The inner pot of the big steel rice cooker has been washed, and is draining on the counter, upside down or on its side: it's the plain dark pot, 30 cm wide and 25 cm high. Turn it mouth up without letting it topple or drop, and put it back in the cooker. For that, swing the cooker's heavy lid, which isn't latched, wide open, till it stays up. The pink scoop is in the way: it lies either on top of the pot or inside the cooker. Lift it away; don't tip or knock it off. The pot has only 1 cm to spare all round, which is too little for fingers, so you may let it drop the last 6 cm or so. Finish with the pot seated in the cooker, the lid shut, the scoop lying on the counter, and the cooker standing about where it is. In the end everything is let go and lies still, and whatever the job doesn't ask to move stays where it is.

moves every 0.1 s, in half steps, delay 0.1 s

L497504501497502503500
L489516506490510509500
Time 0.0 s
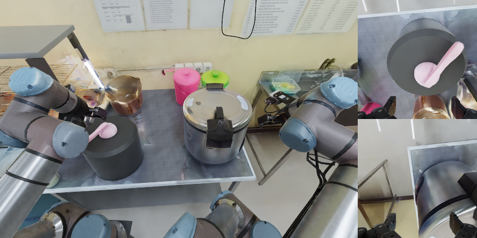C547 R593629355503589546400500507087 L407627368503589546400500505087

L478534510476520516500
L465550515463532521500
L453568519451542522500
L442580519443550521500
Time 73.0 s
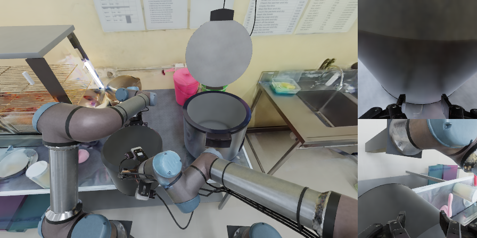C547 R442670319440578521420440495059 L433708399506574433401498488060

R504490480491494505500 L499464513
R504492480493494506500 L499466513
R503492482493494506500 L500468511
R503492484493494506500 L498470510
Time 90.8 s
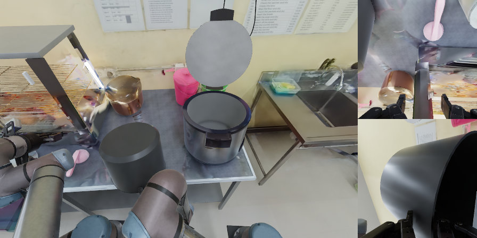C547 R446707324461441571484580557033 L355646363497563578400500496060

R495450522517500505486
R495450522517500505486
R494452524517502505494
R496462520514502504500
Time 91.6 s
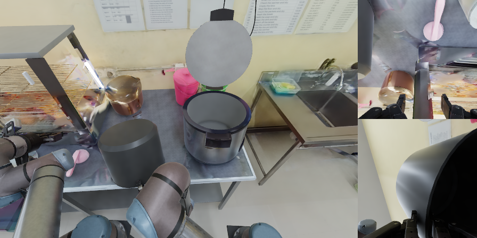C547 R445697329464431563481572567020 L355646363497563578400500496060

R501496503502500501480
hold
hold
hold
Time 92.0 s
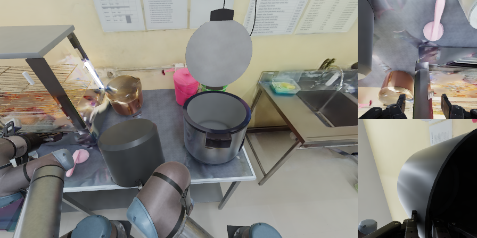C547 R445696329464431562481571568019 L355646363497563578400500496060

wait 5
R498492506
R496482514
R496472520
R493464525
R493462525
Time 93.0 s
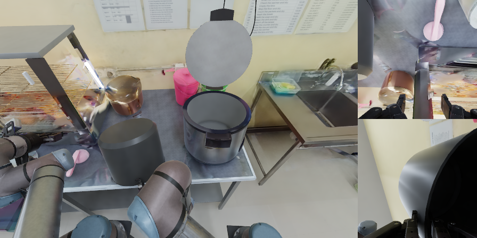C547 R445695330464430562481571568018 L355646363497563578400500496060

R493462525
R493462527
R491462527
R490462528500502500490
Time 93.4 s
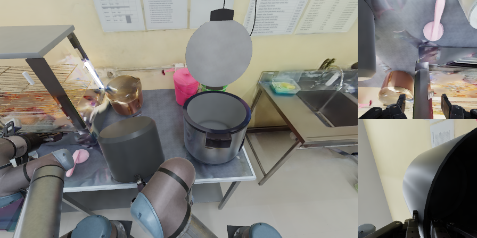C547 R444691333464430562481571568015 L355646363497563578400500496060

R488462528
R486462529500504500490
R486460529
R486462529500504500490
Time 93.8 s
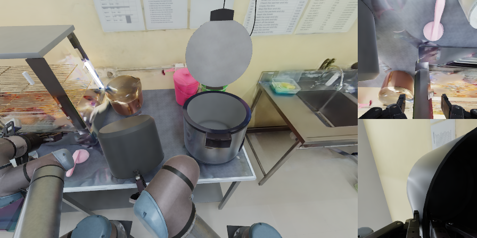C547 R443686337465430562481571568013 L355646363497563578400500496060

R487462529498506499490
R487464531498506499490
R486464533498506499490
R486464533498506499490
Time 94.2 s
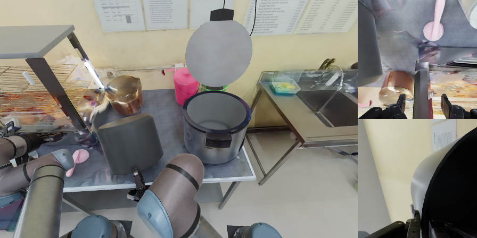C547 R441682340466430563482571569011 L355646363497563578400500496060

R486466533
R486466533496506498490
R485466535496506498490
R487468536493506497491
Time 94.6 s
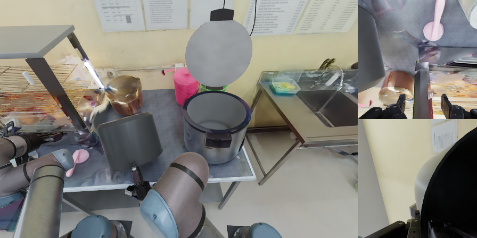C547 R439677344467431564484571568009 L355646363497563578400500496060

R486470538490504498491
R487470540486504496492
R487472540484504497492
R487472540482504497492
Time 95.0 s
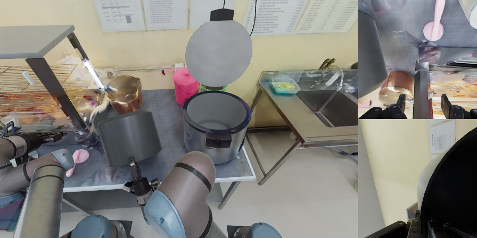C547 R438673348468434568486574566007 L355646363497563578400500496060

R487472540480506496492
R488474538480506496492
R487476540480506496492
R487478540482504497492
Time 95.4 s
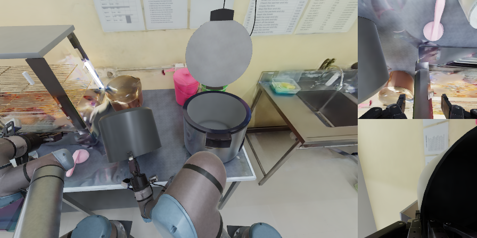C547 R436670353468439572488578561007 L355646363497563578400500496060

R489478541482504497492
R488480543481504498492
R490480544479504498492
R491480546479506498492
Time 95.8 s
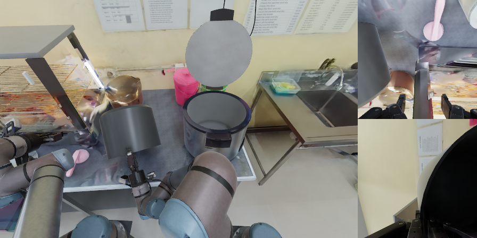C547 R434667358469445578490583554007 L355646363497563578400500496060

R492482544480506496493
R492484544480506496493
R494486545480506496493
R494486545480504496493
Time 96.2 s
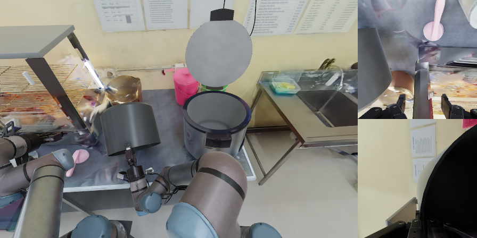C547 R433664363470452583492588548007 L355646363497563578400500496060

R493488547479504498493
R495490548479504498493
R495490548479506498493
R495492546480506496493
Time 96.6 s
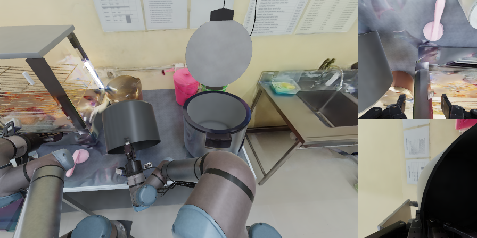C547 R432662369471459587493591541007 L355646363497563578400500496060

R495494546480506496493
R497496547480506496493
R496496549479506498493
R498498549479506498493
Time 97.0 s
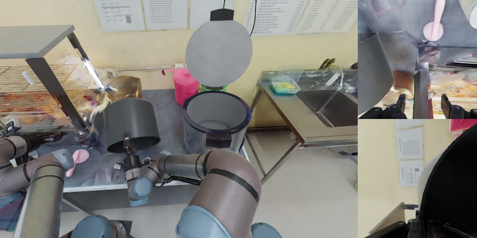C547 R431660374473466590495594534007 L355646363497563578400500496060

R498498549479504498493
R498500549479504498493
R501502538484504497493
R501504538484502497493
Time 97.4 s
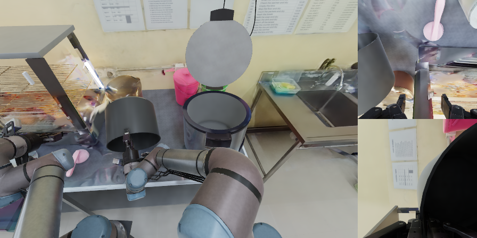C547 R430658380474473593495596527006 L355646363497563578400500496060

R500506539482502497493
R501506544482502497493
R502508546480500496493
R501508548480500496493
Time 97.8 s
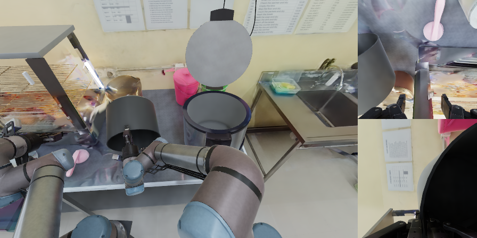C547 R430658385475479594495598520006 L355646363497563578400500496060

R500510539482500497493
R500512539482500497493
R500512539482500497493
R500514541480500496493
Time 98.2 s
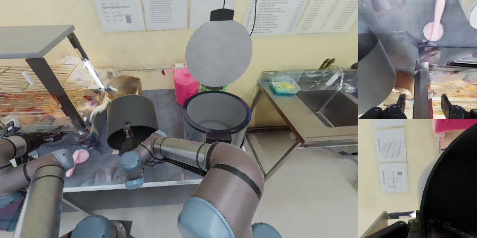C547 R430657390475486596496599514006 L355646363497563578400500496060

R500514546480500496493
R500516539482500497493
R500518539482500497493
R500518541480500496493
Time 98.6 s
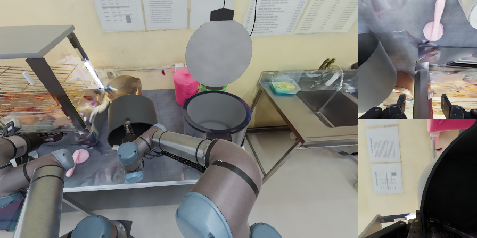C547 R429657395475492596496600508006 L355646363497563578400500496060

R500520541480500496493
R501522544480500496493
R501522544478500495493
R501522533483500495540
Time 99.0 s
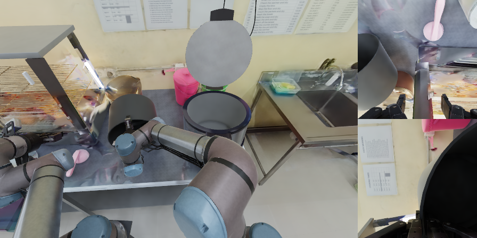C547 R429657401475499597496600500006 L355646363497563578400500496060

R502522520486500496540
R502520510491500496540
R503520503495500496540
R499510502498498499538
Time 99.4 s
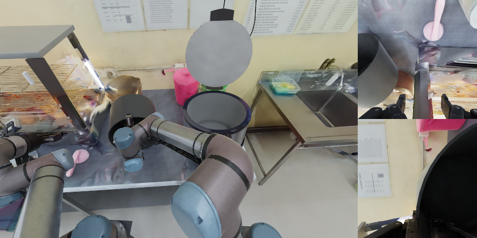C547 R429659404475505597498600494024 L355646363497563578400500496060

R499500502500498500523
R499502502500498500508
R500502500500500500508
hold
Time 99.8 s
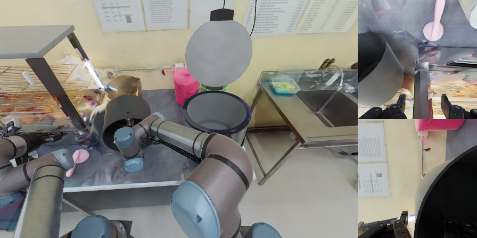C547 R429659404474506596498600494053 L355646363497563578400500496060

hold
hold
hold
hold
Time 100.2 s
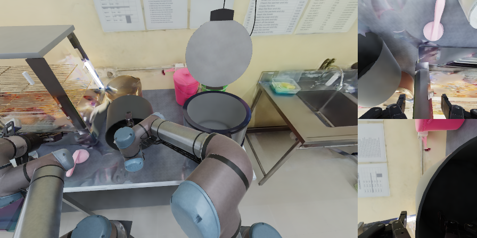C547 R430660404474505597498600494054 L355646363497563578400500496060

hold
hold
hold
R503498488
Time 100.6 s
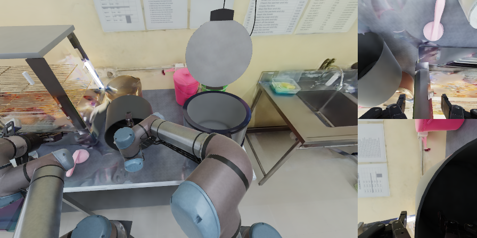C547 R429660404475506597498600494054 L355646363497563578400500496060

R505498478
R507496468
R509492465
R510492463
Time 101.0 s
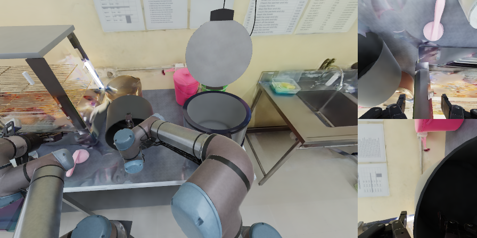C547 R430660402475506597499600494054 L355646363497563578400500496060

R511492465
R508494471
R509494473
R508494475
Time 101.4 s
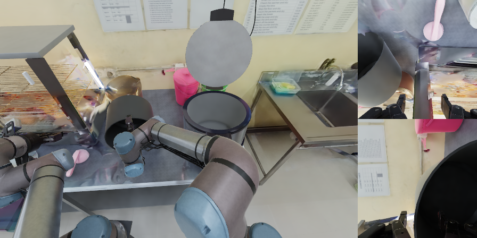C547 R431660398475506597499600494054 L355646363497563578400500496060

R508494477
R507494479
R506494481
R505494483
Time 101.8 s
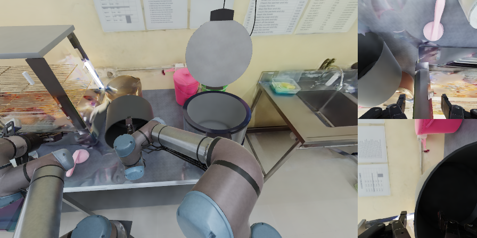C547 R432660395475506597499600494054 L355646363497563578400500496060

R504494485
R504494485
R504494486
R504494486
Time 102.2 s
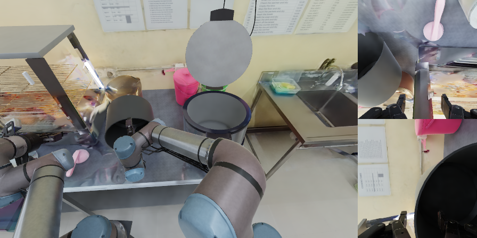C547 R432660393475506597499600494054 L355646363497563578400500496060

R503494488
R502494490
R504494491
R503494493
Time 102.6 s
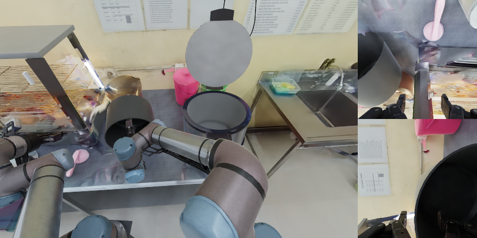C547 R432660392475506597499600494054 L355646363497563578400500496060

R503494493
R503496493
R503496493
R503498493
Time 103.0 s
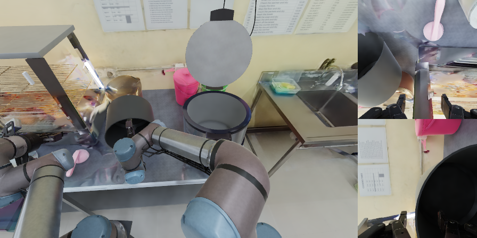C547 R433659390475506597498600494054 L355646363497563578400500496060

R503498493
R502498494
R502496494
R502496496
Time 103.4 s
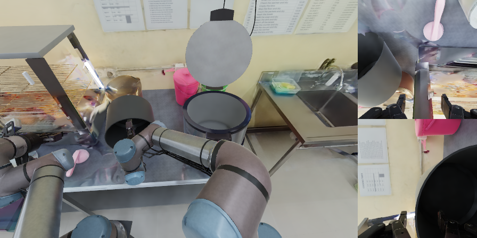C547 R433659389475506597498600494054 L355646363497563578400500496060

R501496498
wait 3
R497498501500498500500
R490496502503494503500
R480490502506486507500
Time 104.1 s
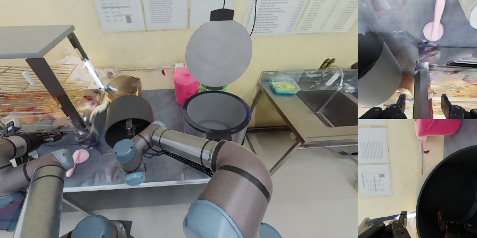C547 R433659389475506597498600494054 L355646363497563578400500496060

R469484502510478511500
R455476498516470513500
R445464491521462518500
R438452482527454518500
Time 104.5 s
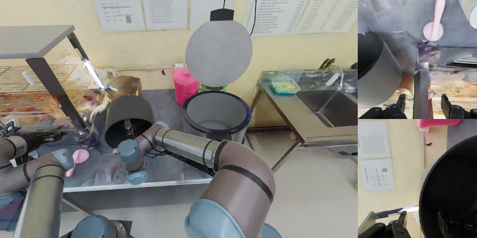C547 R430657389466501594494600497054 L355646363497563578400500496060

R435440468535448520500
R438428452541442520500
R442420432549438519500
R452414410555434515500
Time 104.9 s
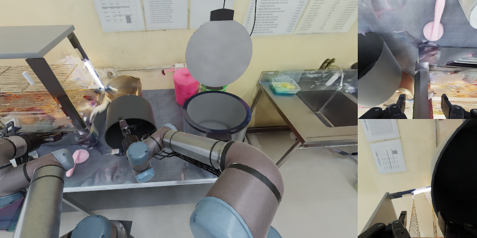C547 R422650386448485584485599508054 L355646363497563578400500496060

R464414386562432514500
R477418366566434509500
R490428346572434505500
R503442331574438499500
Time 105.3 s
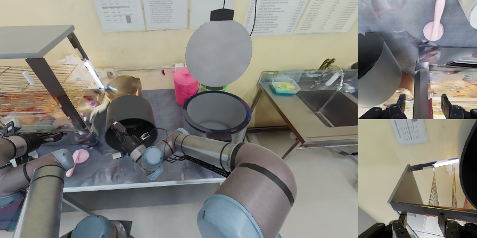C547 R417641376431466564476594523054 L355646363497563578400500496060

R516460322576442496500
R526480319577446492500
R531498322576452489500
R536514330573458488500
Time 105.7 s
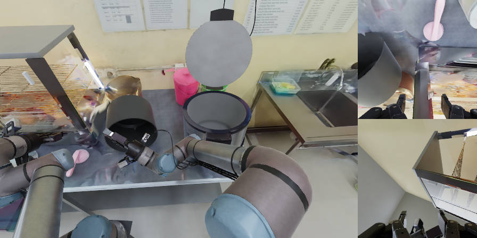C547 R417633353418450527466582546054 L355646363497563578400500496060

R538528342567464485500
R538536362561470485500
R534540382554474486500
R529538408544480489500
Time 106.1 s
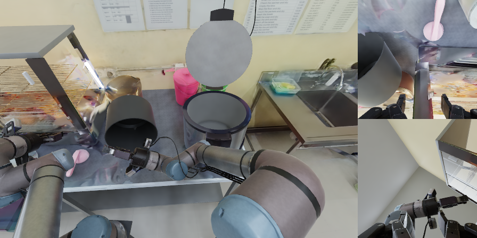C547 R422636334413451499461569561054 L355646363497563578400500496060

R522530433532486492500
R514522458520492493500
R508514477512496497500
R505508489505498498500
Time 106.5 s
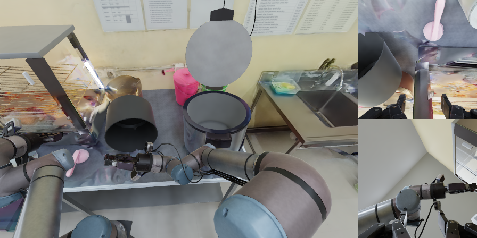C547 R424639324411456486459561568054 L355646363497563578400500496060

R502504494
hold
hold
hold
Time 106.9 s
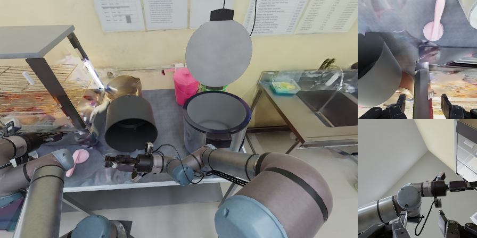C547 R425640323411457484459560569054 L355646363497563578400500496060

hold
R500500496506500501500
R500498476520496500500
R499500447541494500500
R497504416569490501500
R498514388595486502500
R500530369620484504500
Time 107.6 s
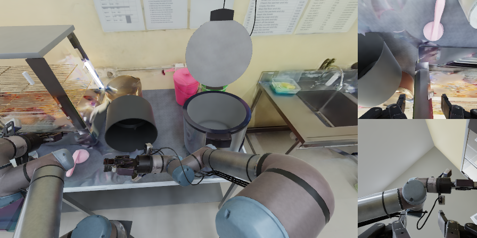C547 R425640318412460476457549576054 L355646363497563578400500496060

R504550364642484504500
R506572374658484507500
R508592395670486510500
R507604427674488512500
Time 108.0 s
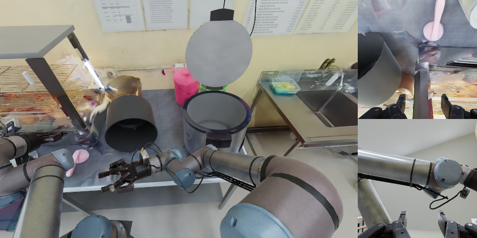C547 R425645302415479452451501587054 L355646363497563578400500496060

R508608462674492512500
R504602495667494511500
R503590523655498510500
R501572542636500508500
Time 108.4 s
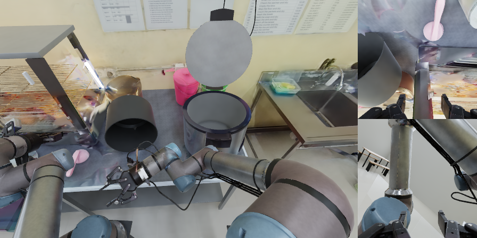C547 R426657295417513445449442563054 L355646363497563578400500496060

R501554548612500507500
R501536544583500505500
R500520530553500503500
R498510519532500503500
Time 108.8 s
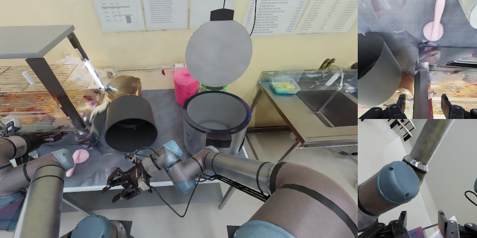C547 R426665300416535458451417528054 L355646363497563578400500496060

R499504508516500503500
R498502504508500501500
hold
hold
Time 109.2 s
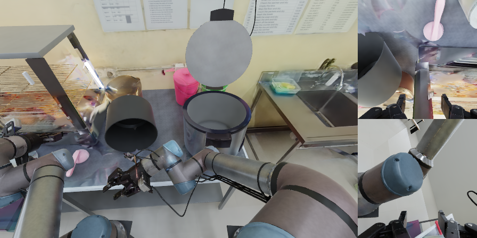C547 R426666302416538461452415520054 L355646363497563578400500496060

hold
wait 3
R500504504503500499500
R499516517510502498500
R498536536522504494500
